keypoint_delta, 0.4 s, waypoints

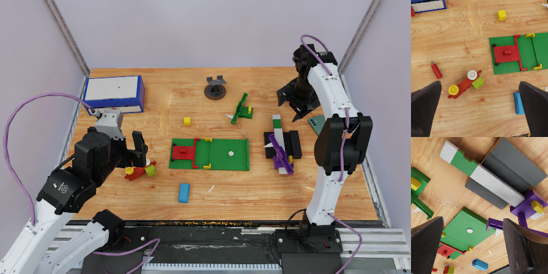R 270 797 592, 8 98 18, 54 11 -84, 70. L -231 700 405, 19 46 87, 98 -7 -17, 90. Camera 958, -2 85 52, 100 2 0

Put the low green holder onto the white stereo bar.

R381553571494483530562471588 L500500500500499500500499500
